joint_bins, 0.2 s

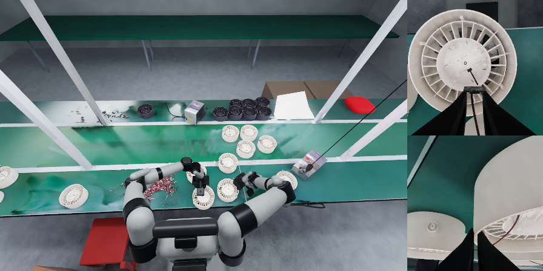R joints -71 54 -113 -80 -109 1 11, 386 -279 69, 38 32 -87, -67 74 -3, 3. L joints -53 19 -72 -89 -26 -33 -82, 324 -49 108, -27 0 -96, 3 100 -1, 17. Camera -103 -40 1174, 63 -3 -78, -3 -100 1

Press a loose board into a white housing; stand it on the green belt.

128 128 128 128 128 128 128 0 122 105 124 150 129 110 125 0
